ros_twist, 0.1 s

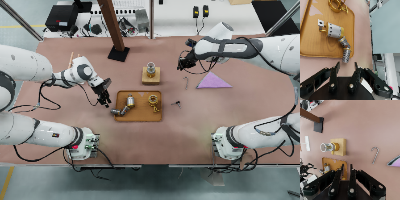R 450 -191 224, 0 40 -92, 1 -92 -40, 23. L 228 337 101, -59 -31 -75, -78 -2 62, 54. Camera -53 17 935, 35 1 -94, -1 -100 -1

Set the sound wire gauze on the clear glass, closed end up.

right_twist: {linear: {x: 0.000, y: 0.000, z: 0.000}, angular: {x: 0.00, y: 0.00, z: 0.00}}
right_gripper: {position: 0.022}
left_twist: {linear: {x: -0.021, y: 0.014, z: -0.021}, angular: {x: -0.14, y: -0.03, z: -0.17}}
left_gripper: {position: 0.054}
